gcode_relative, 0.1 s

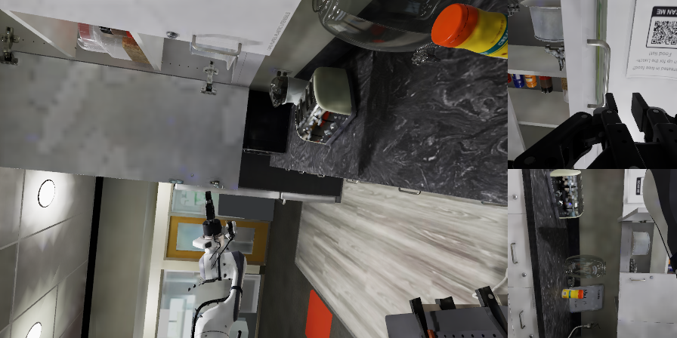R 626 401 568, 73 -65 21, 66 75 0, 22. Camera 133 -606 569, 53 83 -15, 1 -19 -98

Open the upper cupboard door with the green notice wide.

M2
